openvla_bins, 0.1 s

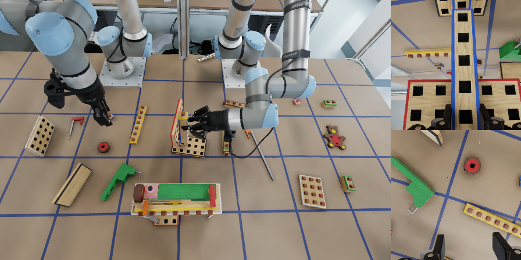R -304 -46 630, -5 50 87, -36 -82 45, 59. L -36 -23 706, -90 7 42, -16 86 -49, 32. Camera 809, 4 -50 -87

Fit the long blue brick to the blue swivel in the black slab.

128 128 128 128 128 128 170 128 128 129 128 128 128 0
